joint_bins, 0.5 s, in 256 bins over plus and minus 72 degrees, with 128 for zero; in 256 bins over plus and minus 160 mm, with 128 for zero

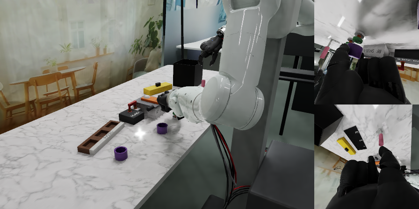R joints -141 -35 123 -130 -44 -33 19, 295 -265 195, -12 38 -92, -93 -37 -3, 31, tips 2 -116 201, 1 -160 199, -9 -122 125, 3 -126 100, 12 -121 79. L joints 99 -50 -46 -107 51 7 9, 317 18 59, -1 -77 -64, 100 -2 1, 41, tips -28 113 221, -22 163 202, -22 125 120, -8 126 111, 4 126 102. Camera -162 904 496, 50 -77 -39, -84 -54 -1

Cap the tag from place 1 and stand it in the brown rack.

128 128 128 128 128 128 128 89 128 128 128 128 128 128 128 128 128 128 128 128 128 128 128 128 127 128 131 128 127 129 71 128 128 128 128 128 128 128 128 128 128 128 128 128 128 128
